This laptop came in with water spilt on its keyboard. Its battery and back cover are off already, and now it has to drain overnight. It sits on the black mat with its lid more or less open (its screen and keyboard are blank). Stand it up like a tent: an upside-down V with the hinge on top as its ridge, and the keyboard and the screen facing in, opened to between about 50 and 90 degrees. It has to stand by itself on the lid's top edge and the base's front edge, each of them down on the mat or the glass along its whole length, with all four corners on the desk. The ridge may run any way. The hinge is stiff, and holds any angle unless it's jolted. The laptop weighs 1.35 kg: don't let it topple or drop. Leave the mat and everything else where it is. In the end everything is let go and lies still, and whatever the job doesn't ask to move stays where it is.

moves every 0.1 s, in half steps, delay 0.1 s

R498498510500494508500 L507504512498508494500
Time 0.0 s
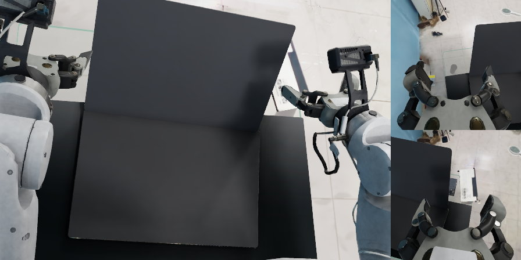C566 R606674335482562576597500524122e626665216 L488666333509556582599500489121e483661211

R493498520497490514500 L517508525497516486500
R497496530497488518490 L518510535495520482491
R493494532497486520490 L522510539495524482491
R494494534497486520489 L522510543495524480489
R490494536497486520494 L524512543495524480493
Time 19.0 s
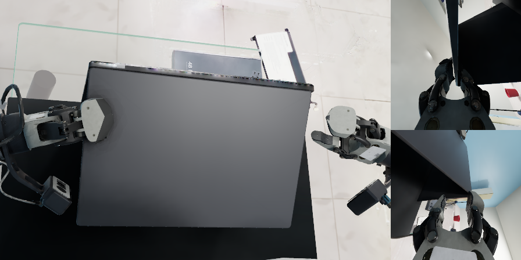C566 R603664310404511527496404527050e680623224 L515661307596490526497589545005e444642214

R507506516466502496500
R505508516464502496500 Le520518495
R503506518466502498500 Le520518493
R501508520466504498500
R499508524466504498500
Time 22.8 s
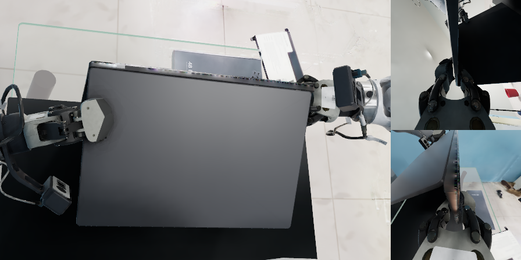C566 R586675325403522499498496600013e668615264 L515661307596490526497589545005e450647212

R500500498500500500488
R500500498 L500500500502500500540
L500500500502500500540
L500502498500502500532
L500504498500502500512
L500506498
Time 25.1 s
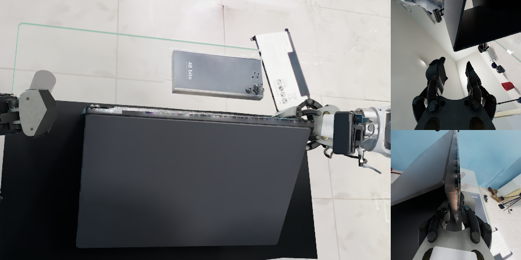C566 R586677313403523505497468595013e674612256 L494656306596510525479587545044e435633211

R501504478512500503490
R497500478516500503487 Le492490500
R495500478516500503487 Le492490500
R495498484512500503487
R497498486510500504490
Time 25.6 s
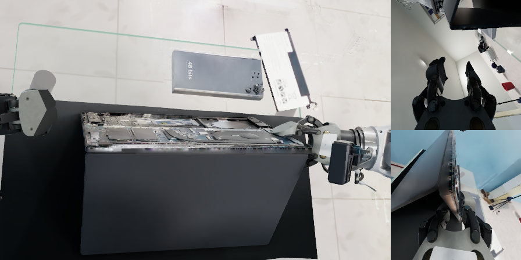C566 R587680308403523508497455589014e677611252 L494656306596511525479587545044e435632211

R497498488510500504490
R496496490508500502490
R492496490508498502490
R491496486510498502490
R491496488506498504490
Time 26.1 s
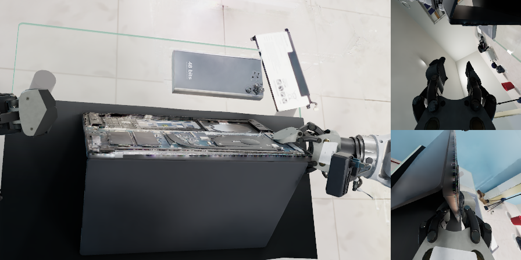C566 R587681306403522512499447585013e677612250 L494656306596510525479587545044e434631211

R491496488
R490496490
R490496490
R490496490
R490496490
R490496492
R492496494
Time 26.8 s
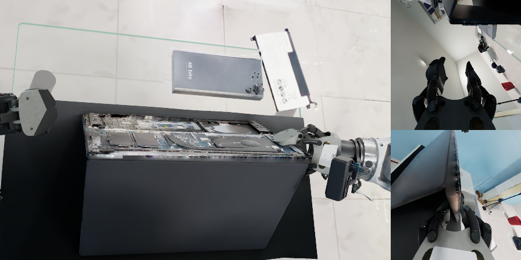C566 R587681305403521512499447585012e678612250 L494656306596510525479587545044e434631211

R492496496
R492496496
R494496498
R496498498
hold
hold
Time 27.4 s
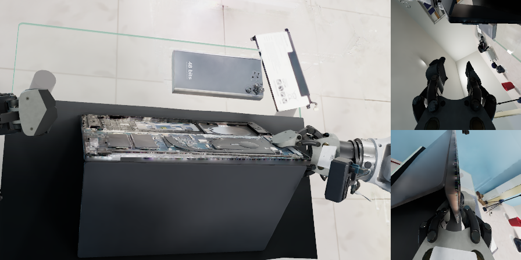C566 R587680304403520511498447585012e677612250 L494656306596510525479587545044e434631211

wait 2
R500500502500500500534
R500500502500500500534
R504502506502500498526
R510506508502502496508
R508504508
R506502506
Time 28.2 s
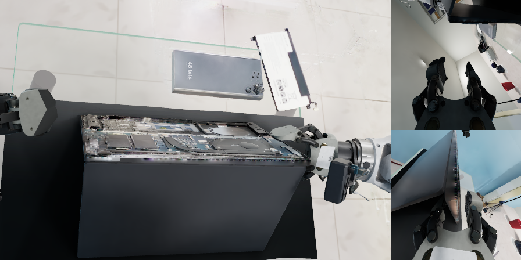C566 R586680304402520509498447585045e677612250 L494656306596510525479587545044e434631211

R506502504
R530500503500502496500
R554500502500500492500
R566496505501500486500
R560492505501502484500
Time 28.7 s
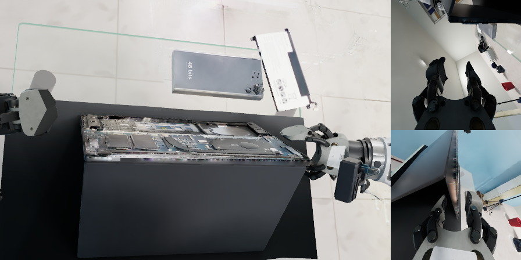C566 R594680304404525509494447585045e679609247 L494656306596510525479587545044e434631211

R550488504501502486500
R534490504500500490500
R526488505502500492500
R522488501502500492500
R520490501500500492500
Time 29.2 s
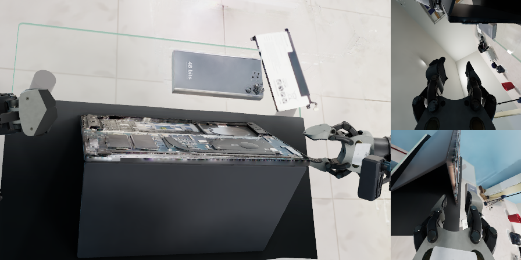C566 R603678305406534510490447584045e682605242 L494656306596510525479587545044e434631211

R516490501500500494500
R514490503502500494500
R514492501500500494500
R512492501500500494500
R512492503
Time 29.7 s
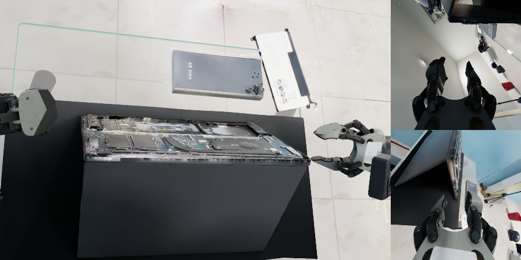C566 R607676305409540510487448584045e683603239 L494656306596510525479587545044e434631211

R508494502
hold
hold
hold
hold
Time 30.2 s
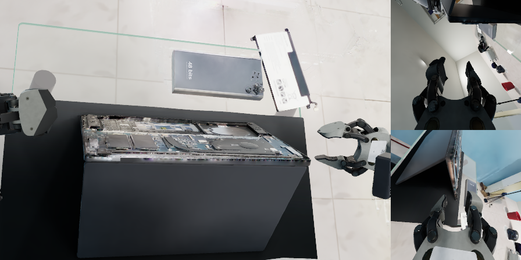C566 R608675305409540510486448584045e683602238 L494656306596510525479587545044e434631211

hold
hold
hold
hold
hold
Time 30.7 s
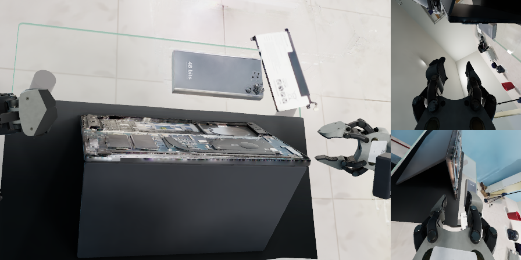C566 R608675305409540510486448584045e683602238 L494656306596510525479587545044e434631211

hold
hold
hold
hold
hold
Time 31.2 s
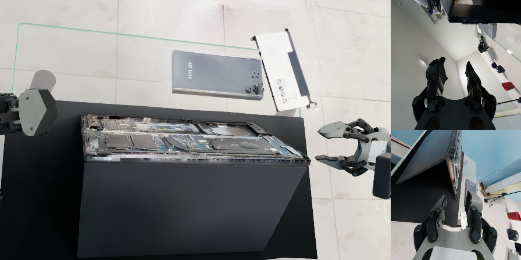C566 R608675305409540510486448584045e683602238 L494656306596510525479587545044e434631211

done
